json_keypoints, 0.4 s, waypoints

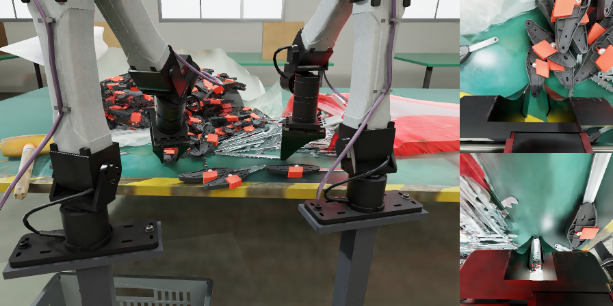R 268 -192 14, -1 1 -100, -92 38 1, 12. L 308 93 21, 68 7 -73, 9 -100 -1, 29. Camera -462 124 316, 91 -22 -36, -23 -97 0
{"right": {"points": [268.6, -193.9, 133.8, 282.5, -198.4, 13.6, 253.2, -186.3, 13.9]}, "left": {"points": [226.2, 85.1, 108.5, 309.7, 68.4, 20.5, 305.5, 117.4, 20.9]}}

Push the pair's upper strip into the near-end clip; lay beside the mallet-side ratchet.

{"right": {"points": [260.8, -199.6, 145.3, 269.3, -201.9, 25.2, 250.8, -194.2, 25.5]}, "left": {"points": [236.3, 104.5, 126.0, 307.2, 101.1, 28.8, 305.5, 121.0, 28.9]}}
